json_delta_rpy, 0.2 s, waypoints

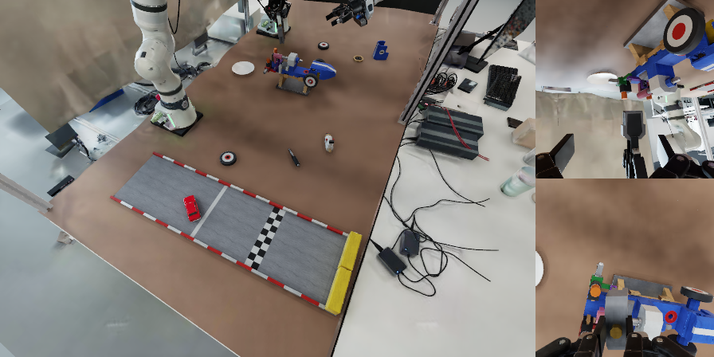R 250 53 289, 20 3 -98, 92 34 19, 24. L 446 229 273, -69 -59 -42, 60 -79 12, 87. Camera 846 -1128 869, -28 48 -83, 87 49 -2

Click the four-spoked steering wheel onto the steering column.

{"right": {"position": {"x": -23.2, "y": -33.1, "z": -8.6}, "rotation": {"roll": -1.3, "pitch": 5.3, "yaw": -7.6}, "grip": 0.00}, "left": {"position": {"x": 28.5, "y": 32.5, "z": -17.8}, "rotation": {"roll": 4.5, "pitch": -10.4, "yaw": -2.3}}}
